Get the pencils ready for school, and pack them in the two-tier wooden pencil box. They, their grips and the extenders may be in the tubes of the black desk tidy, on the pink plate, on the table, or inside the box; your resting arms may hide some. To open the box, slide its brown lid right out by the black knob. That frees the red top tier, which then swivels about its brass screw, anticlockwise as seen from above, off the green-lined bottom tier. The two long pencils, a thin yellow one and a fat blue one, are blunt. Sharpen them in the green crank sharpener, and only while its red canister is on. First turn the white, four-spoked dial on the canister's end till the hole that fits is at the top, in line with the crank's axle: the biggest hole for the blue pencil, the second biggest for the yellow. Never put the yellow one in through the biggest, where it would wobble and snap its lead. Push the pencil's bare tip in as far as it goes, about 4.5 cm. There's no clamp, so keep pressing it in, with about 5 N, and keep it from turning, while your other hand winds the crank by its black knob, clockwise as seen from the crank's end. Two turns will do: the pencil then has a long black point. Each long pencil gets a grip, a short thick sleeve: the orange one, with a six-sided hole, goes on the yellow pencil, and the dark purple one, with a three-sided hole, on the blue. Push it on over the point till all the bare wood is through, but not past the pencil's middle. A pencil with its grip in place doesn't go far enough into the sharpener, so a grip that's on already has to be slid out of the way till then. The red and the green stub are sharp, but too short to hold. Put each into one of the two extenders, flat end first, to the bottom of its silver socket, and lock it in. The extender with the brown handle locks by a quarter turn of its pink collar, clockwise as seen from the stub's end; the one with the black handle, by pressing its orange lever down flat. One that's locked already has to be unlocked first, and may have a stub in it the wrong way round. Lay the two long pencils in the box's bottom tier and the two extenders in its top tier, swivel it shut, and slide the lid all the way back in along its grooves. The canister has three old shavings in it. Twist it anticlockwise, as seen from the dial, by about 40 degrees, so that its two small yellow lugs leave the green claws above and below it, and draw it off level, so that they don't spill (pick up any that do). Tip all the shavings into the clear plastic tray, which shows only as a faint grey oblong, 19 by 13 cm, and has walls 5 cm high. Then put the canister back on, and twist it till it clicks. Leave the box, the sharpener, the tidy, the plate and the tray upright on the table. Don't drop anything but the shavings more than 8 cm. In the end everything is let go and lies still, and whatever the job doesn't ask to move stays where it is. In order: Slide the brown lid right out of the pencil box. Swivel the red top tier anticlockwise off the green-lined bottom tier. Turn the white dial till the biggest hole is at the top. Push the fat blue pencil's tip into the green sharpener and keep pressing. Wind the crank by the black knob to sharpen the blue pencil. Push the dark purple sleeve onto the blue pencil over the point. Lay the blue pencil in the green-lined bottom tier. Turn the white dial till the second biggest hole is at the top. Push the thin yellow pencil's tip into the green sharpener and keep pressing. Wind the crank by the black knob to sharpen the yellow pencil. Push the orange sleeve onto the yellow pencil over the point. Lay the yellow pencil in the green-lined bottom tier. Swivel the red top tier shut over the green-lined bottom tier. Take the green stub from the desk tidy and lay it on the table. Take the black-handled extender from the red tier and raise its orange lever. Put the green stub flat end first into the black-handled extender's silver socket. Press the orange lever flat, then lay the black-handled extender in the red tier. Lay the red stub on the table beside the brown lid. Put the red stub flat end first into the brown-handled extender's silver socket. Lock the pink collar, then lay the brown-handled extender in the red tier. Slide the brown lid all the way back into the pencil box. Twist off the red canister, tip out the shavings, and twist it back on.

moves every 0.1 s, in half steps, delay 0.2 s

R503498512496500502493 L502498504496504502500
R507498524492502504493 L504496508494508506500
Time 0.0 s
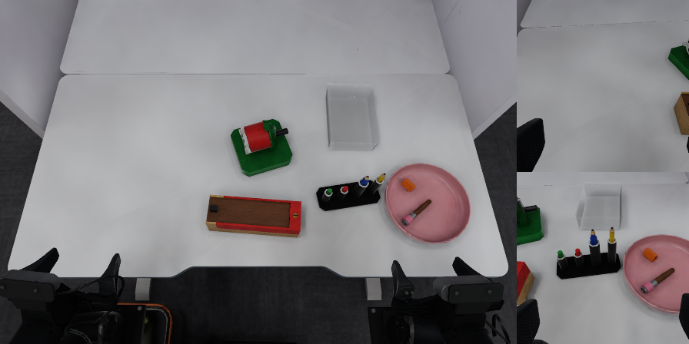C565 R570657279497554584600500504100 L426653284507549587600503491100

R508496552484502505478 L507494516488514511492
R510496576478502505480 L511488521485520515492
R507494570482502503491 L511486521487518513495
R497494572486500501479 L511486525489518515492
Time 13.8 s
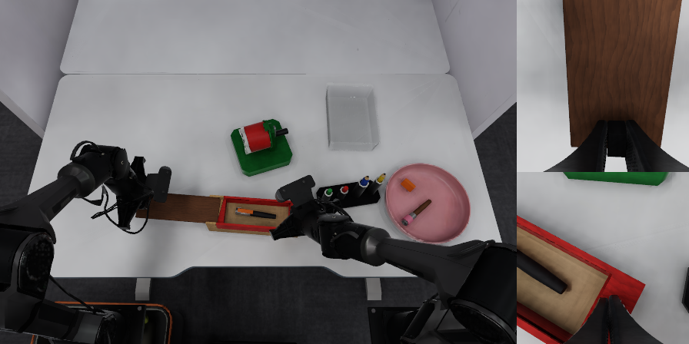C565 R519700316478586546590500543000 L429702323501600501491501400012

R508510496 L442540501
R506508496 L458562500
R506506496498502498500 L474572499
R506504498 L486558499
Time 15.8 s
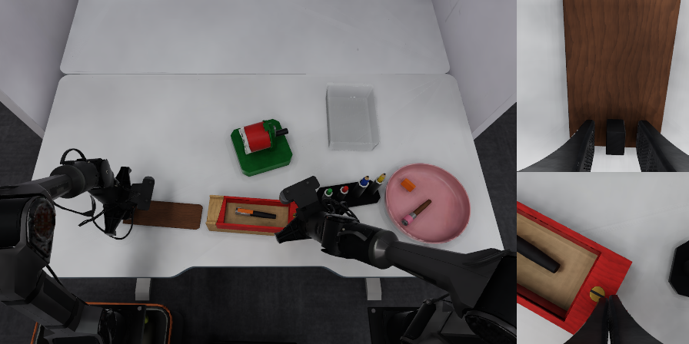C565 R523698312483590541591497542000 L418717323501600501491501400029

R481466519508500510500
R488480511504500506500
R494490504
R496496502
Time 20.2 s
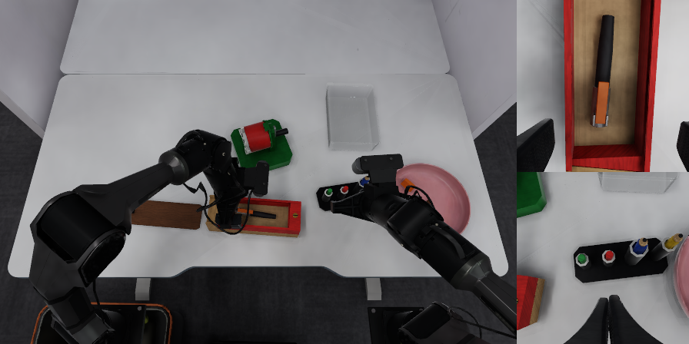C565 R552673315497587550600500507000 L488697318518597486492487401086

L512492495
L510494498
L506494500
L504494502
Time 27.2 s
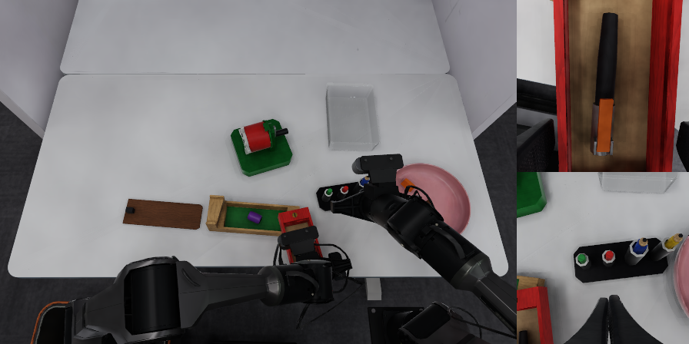C565 R552673315497587550600500507000 L527706285508597523597487520085

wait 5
L498490500
L498480498
R504506508500506500514 L494462508498498500500
R509510514500510500507 L495442516
R515522529500522500509 L486440541494494498500
R520530543500530500506 L477448563492490498500
R518526541502526500505 L477466557492490500500
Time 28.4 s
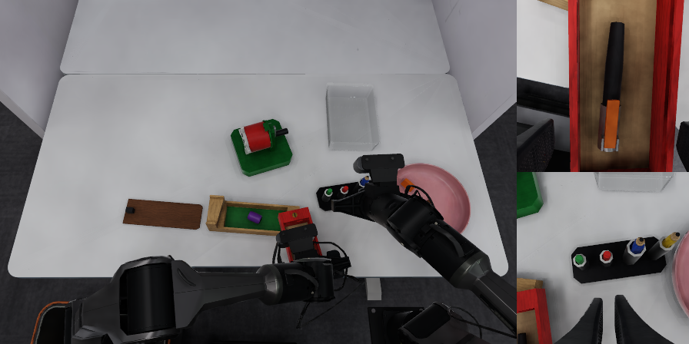C565 R553674317499587549600500501009 L525701287506597523597489521085

R518524541502524500512 L473478559492492500494
R518526541502526500511 L469482566492492498494
R518530545502528500505 L467484572490492498500
R514522533502520500500 L475484555492494498500
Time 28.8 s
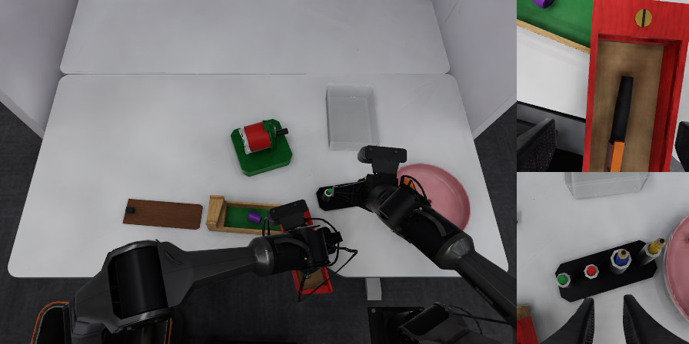C565 R556679323507587548599500485024 L519698297502598518596493528080

R514520533502520500506 L473484553492496496493
R514522535500520500506 L469486558492498496493
R516526539500524500500 L463486568490498496500
R511520529502518500500 L473486553494498496500
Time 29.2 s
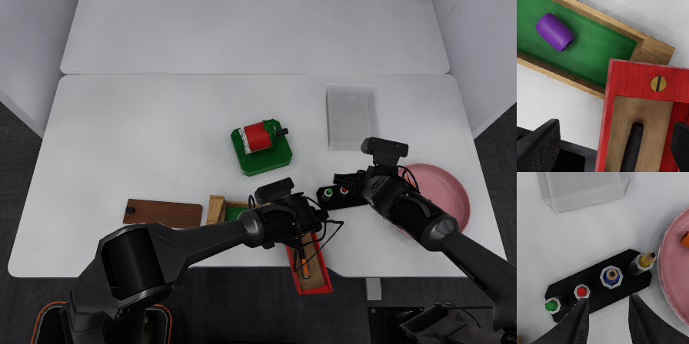C565 R559682328514587547596500472030 L513698307501599514595495532074

R509516522502512500500 L471484553494500494492
R507512518502510500500 L467486556494502492492
R507512518500510500500 L459484566492504492500
R505510514500506500500 L469484554494504492500
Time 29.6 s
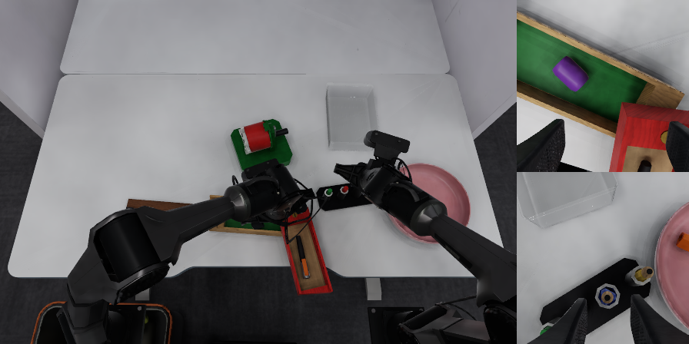C565 R561685332518587545593500463030 L507698317501600509594496533067

R504508508 L468482552496506492491
R502506504 L465484556496508490491
R500504504 L457482564494510490495
R500506504 L466484552496508490500
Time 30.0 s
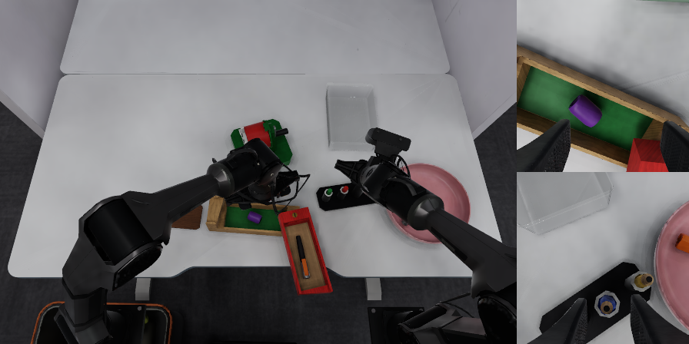C565 R561686333519587545592501460030 L500697326503600505595496532059

R500506504 L464484550498510490489
R500504502 L460488552497514488489
L453486560497518486495
L464488550500514490500
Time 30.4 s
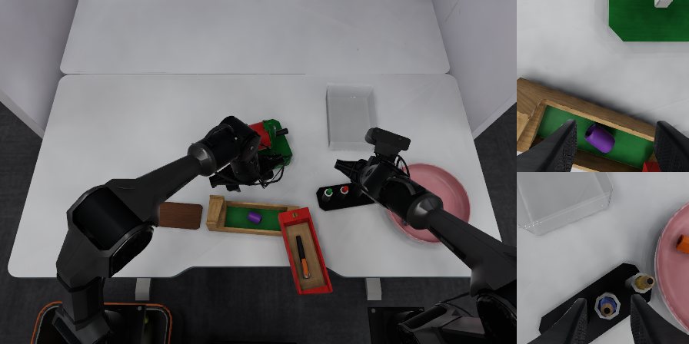C565 R561686334519587545592500461030 L492695334507600502596493527049

L462488550501518488489
L458488552503522486489
L457486558505526484494
L449484565509530484490
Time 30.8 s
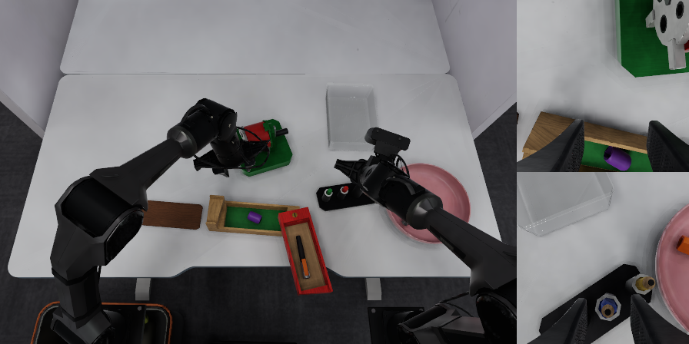C565 R561686334519587545592500461030 L485694342513599500598488518039

L449482567511536483490
L464486550509530488495
L468484546511532487491
L468484548515536485491
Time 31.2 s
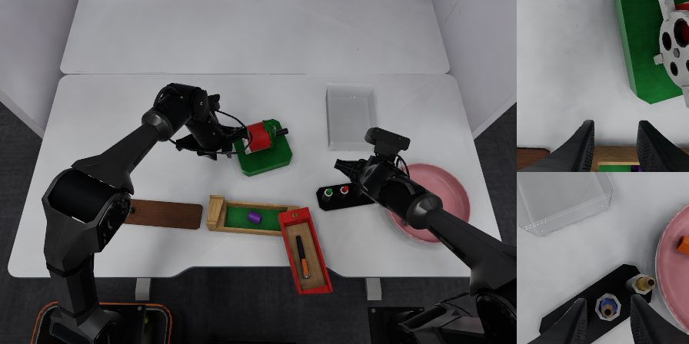C565 R561686334519587545592500461030 L475693353520598501598480501029

L470482549519542485488
L470482549521544487492
L478482545523544489491
L484484541524544491494
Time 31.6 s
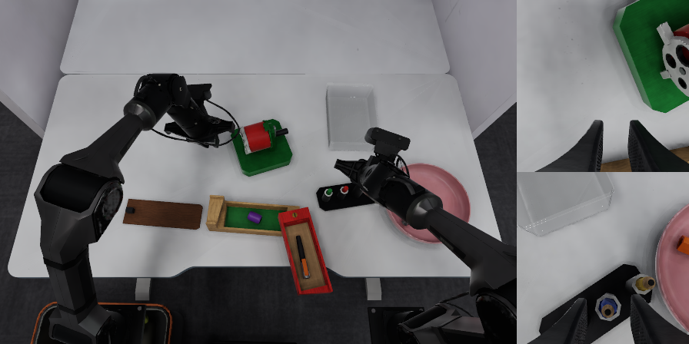C565 R561686334519587545592500461030 L470691359526596503595475480014

L492484538526544491495
L498484536526544493500
L502484534526544493495
L506484532526544495500
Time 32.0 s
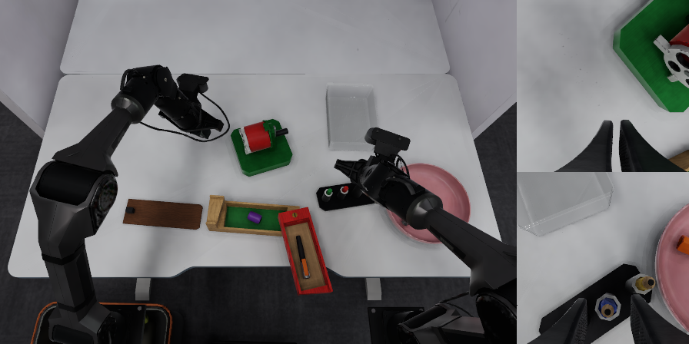C565 R561686334519587545592500461030 L467690364531595507585475454002

L511486529526544495500
L517486527526544495500
L523486525526544497500
L527486523526544497500
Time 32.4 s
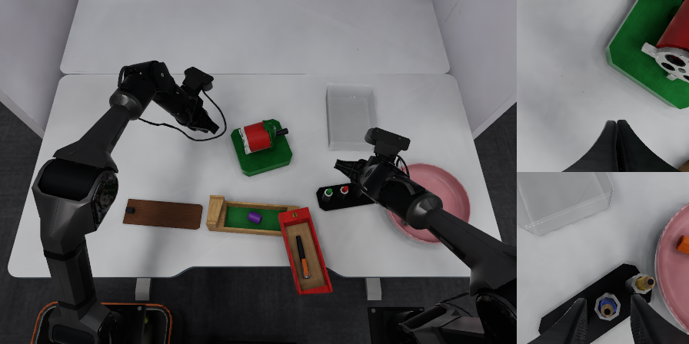C565 R561686334519587545592500461030 L469690368535593509570481431000

L535486518526544499500
L541488514524542499500
L539488510518530497500
L534490508516524497500
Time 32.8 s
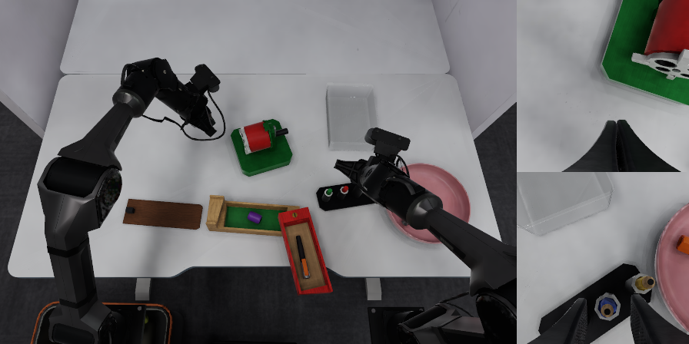C565 R561686334519587545592500461030 L472689370537592511551490415000

L530490507514518497500
L530490507514518497500
L528488509514516497500
L525488511512514497500
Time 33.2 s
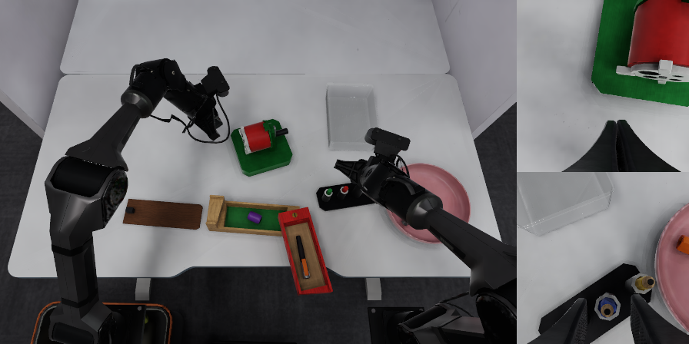C565 R561686334519587545592500461030 L476689370538592511540495409000

L525490511512514495500
L524490509512514497500
L520490509510510498500
L516488509508506496500
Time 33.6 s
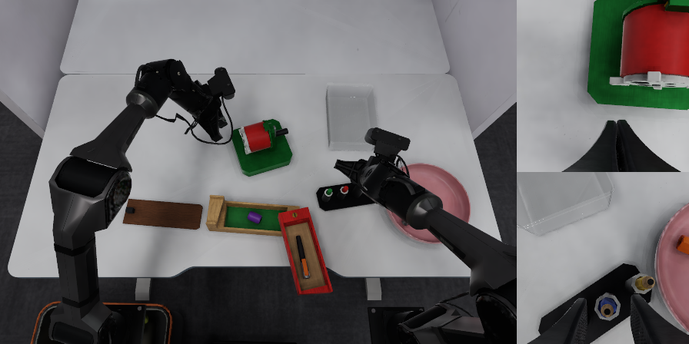C565 R561686334519587545592500461030 L478689370538592511533498406000

L510490510508502496500
L508490510506502496500
L508490510506500496500
L508490508504500496500
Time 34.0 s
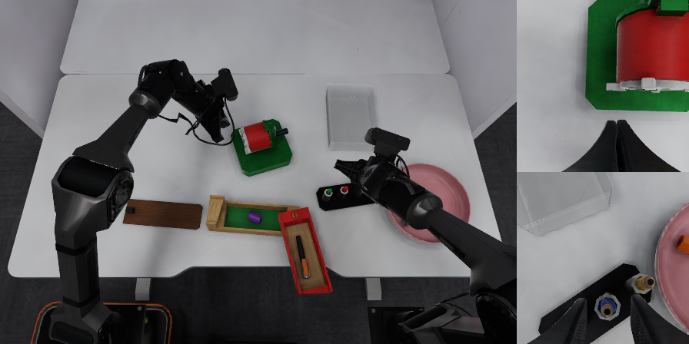C565 R561686334519587545592500461030 L479689370538592512531499405000

L506490508
L506492506
L504496504
hold
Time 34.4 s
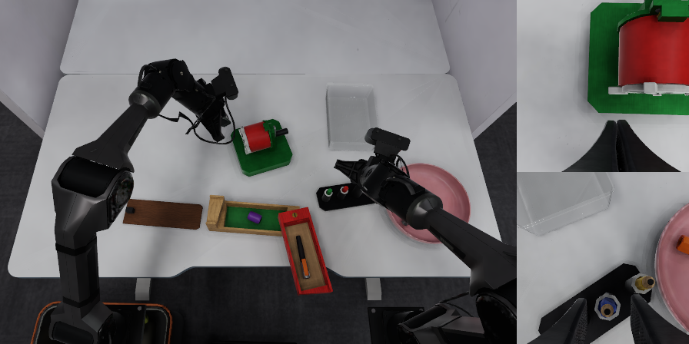C565 R561686334519587545592500461030 L480688371540591513531500405000

hold
hold
L514502503
L526504509
L538516506
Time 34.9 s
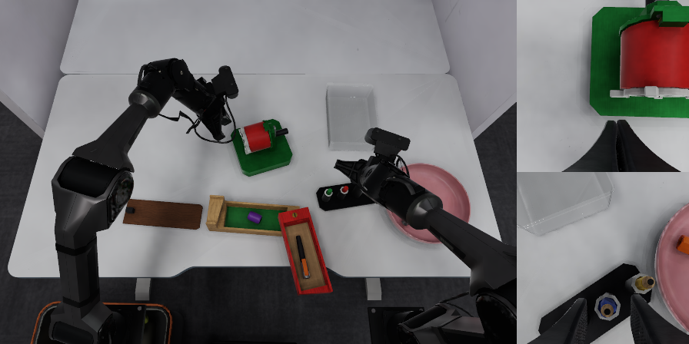C565 R561686334519587545592500461030 L481688372540590514531501405000

L542528500
L531528486
L519522481
L509506472
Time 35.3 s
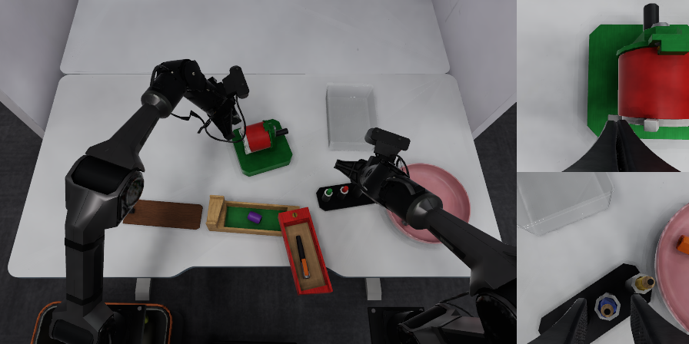C565 R561686334519587545592500461030 L488691372541590513529501404000

L506494462
L508488458
L510492455
L510496459
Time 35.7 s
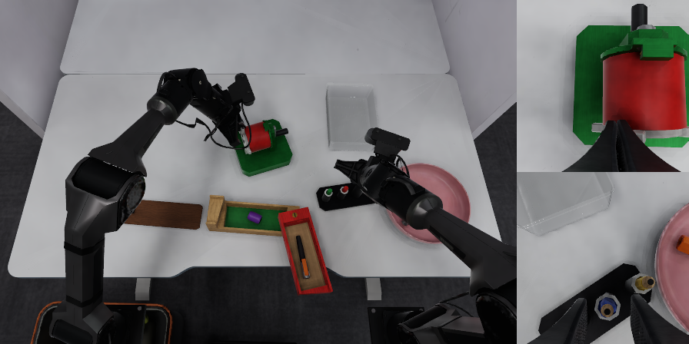C565 R561686334519587545592500461030 L489691368541590514530501405000

L507500470
L505502474
L505502476
L505504474
